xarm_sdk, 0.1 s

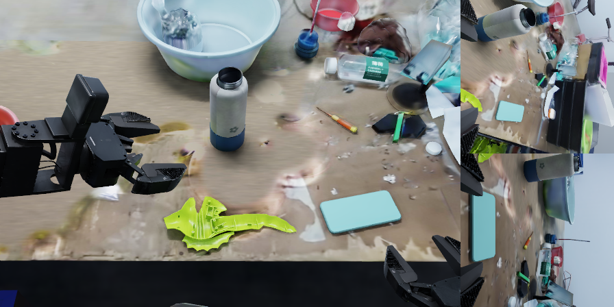R 375 -346 119, 94 23 -25, 23 -97 -2, 82. L 457 76 278, 47 -75 -47, -85 -53 0, 82. Camera 1 7 863, 60 -3 -80, -1 -100 3
right.set_servo_cartesian([374.9, -345.9, 119.1, -176.0, -75.4, 9.6])
right.set_gripper_position(850)
left.set_servo_cartesian([456.9, 76.3, 278.0, 179.8, -62.1, -57.9])
left.set_gripper_position(841)

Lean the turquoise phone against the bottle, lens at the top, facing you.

right.set_servo_cartesian([377.0, -345.4, 117.8, -182.5, -74.5, 17.3])
left.set_servo_cartesian([457.0, 76.6, 276.2, 179.4, -61.9, -57.5])
left.set_gripper_position(850)
